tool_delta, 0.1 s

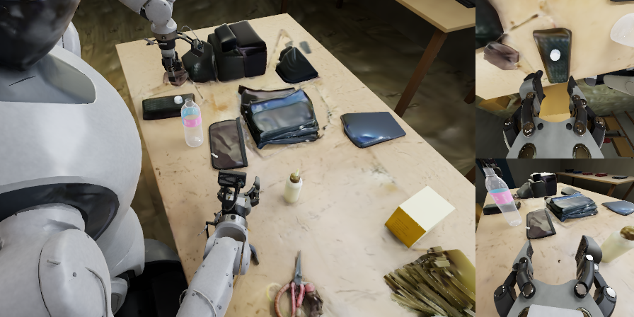R 11 727 515, 15 10 98, 99 0 -15, 86. L -236 674 941, 0 100 0, 9 0 -100, 44. Camera 831, 0 78 63, 100 0 0

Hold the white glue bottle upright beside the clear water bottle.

R498530480494500501499 L500500500500500500501
